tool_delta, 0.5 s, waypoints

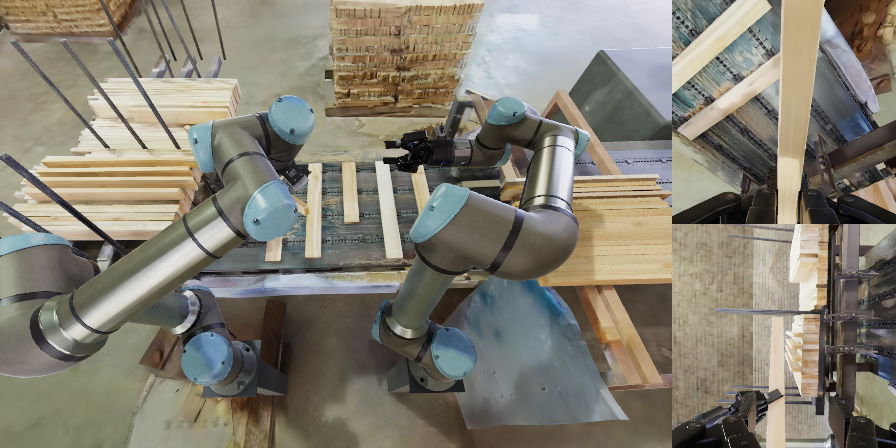R 129 612 609, -100 0 1, 0 100 0, 56. L -202 590 501, -40 86 31, -62 0 -79, 13. Camera 1041, -2 85 53, 100 2 0

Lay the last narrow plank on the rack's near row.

R500500500500500500499 L358642582462499435487
